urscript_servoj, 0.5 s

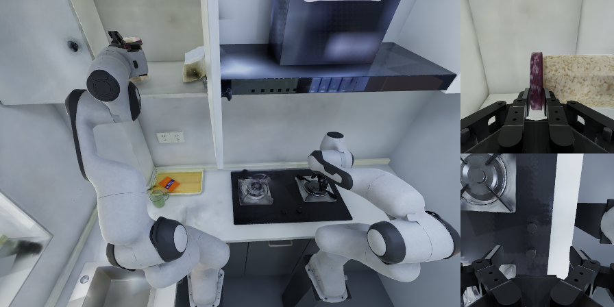R joints 1 -41 0 -155 -1 112 44, 321 -303 294, -2 -1 -100, -100 -4 2, 85. L joints -27 -40 30 -94 25 148 43, 420 528 966, 98 18 -2, -2 1 -100, 17. Camera -384 201 1193, 73 -4 -68, -5 -100 0
servoj([0.0177, -0.7214, 0.0045, -2.6974, -0.0135, 1.9549, 0.7694]) # right
rq_move(0) # right
servoj([-0.4671, -0.7049, 0.5272, -1.6386, 0.4399, 2.5903, 0.7558]) # left
rq_move(205) # left

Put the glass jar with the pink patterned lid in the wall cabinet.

servoj([-0.4603, -0.7178, 0.5404, -1.7093, 0.4435, 2.6711, 0.7377]) # left
rq_move(255) # left
